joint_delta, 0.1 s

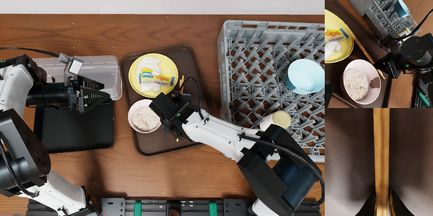R joints 47 109 62 -34 14 50, 279 -21 19, 28 -5 -96, -8 -100 3, 12. L joints 21 108 78 -89 70 73, 321 208 201, 20 -92 -32, -63 -38 68, 92. Camera 62 37 789, 34 0 -94, 1 -100 0

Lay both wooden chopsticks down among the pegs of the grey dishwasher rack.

R492464498476496491495 L500500500500500500501
